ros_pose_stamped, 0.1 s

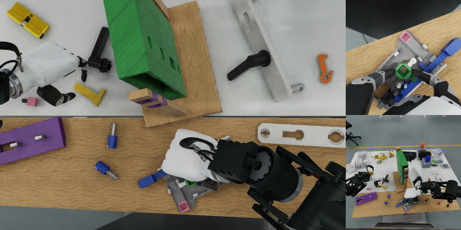R 247 -33 55, -36 1 -93, 23 97 -8, 23, tips -3 114 204, -4 158 210, -13 120 143, -34 125 144, -52 130 146. L 405 228 28, -26 -16 -95, 89 -43 -17, 31, tips 11 109 206, 12 161 211, 20 119 144, 41 125 145, 59 131 146. Camera 317 -162 859, 6 22 -97, 12 -97 -21
right_pose: {position: {x: 0.2475, y: -0.0332, z: 0.0549}, orientation: {x: -0.121, y: -0.976, z: 0.016, w: 0.183}}
right_gripper: {position: 0.0234}
right_thumb: {thumb_x: -0.0030, thumb_y: 0.1143, thumb_z: 0.2036}
right_index: {index_x: -0.0039, index_y: 0.1582, index_z: 0.2095}
right_middle: {middle_x: -0.0128, middle_y: 0.1202, middle_z: 0.1434}
right_ring: {ring_x: -0.0338, ring_y: 0.1245, ring_z: 0.1444}
right_little: {little_x: -0.0519, little_y: 0.1304, little_z: 0.1462}
left_pose: {position: {x: 0.4047, y: 0.2279, z: 0.0280}, orientation: {x: -0.833, y: -0.532, z: 0.153, w: 0.002}}
left_gripper: {position: 0.0309}
left_thumb: {thumb_x: 0.0106, thumb_y: 0.1094, thumb_z: 0.2063}
left_index: {index_x: 0.0123, index_y: 0.1609, index_z: 0.2114}
left_middle: {middle_x: 0.0202, middle_y: 0.1193, middle_z: 0.1439}
left_ring: {ring_x: 0.0406, ring_y: 0.1254, ring_z: 0.1449}
left_little: {little_x: 0.0585, little_y: 0.1307, little_z: 0.1456}

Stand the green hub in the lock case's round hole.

right_pose: {position: {x: 0.2464, y: -0.0315, z: 0.0496}, orientation: {x: -0.117, y: -0.977, z: 0.016, w: 0.179}}
right_gripper: {position: 0.0000}
right_thumb: {thumb_x: -0.0030, thumb_y: 0.1137, thumb_z: 0.2037}
right_index: {index_x: -0.0039, index_y: 0.1584, index_z: 0.2096}
left_pose: {position: {x: 0.4046, y: 0.2280, z: 0.0278}, orientation: {x: -0.833, y: -0.532, z: 0.153, w: 0.002}}
left_gripper: {position: 0.0277}
left_thumb: {thumb_x: 0.0106, thumb_y: 0.1093, thumb_z: 0.2063}
left_index: {index_x: 0.0123, index_y: 0.1613, index_z: 0.2115}
left_middle: {middle_x: 0.0202, middle_y: 0.1193, middle_z: 0.1438}
